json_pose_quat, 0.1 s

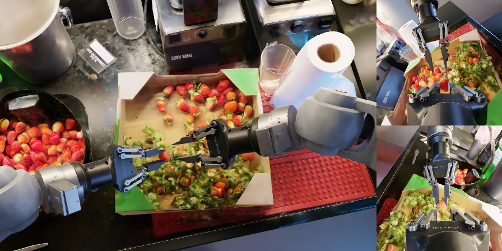R 418 -31 111, 22 79 -58, 94 -1 35, 26. L 422 -4 91, 17 -87 -47, -84 11 -53, 18. Camera 229 -10 755, 35 -8 -94, -25 -97 -1
{"right": {"position": [0.418, -0.031, 0.111], "rotation": [0.190, -0.574, -0.678, -0.419], "gripper": 0.026}, "left": {"position": [0.422, -0.004, 0.091], "rotation": [0.185, 0.459, -0.723, 0.481], "gripper": 0.018}}

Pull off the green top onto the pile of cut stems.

{"right": {"position": [0.418, -0.024, 0.103], "rotation": [0.194, -0.573, -0.679, -0.416], "gripper": 0.010}, "left": {"gripper": 0.016}}
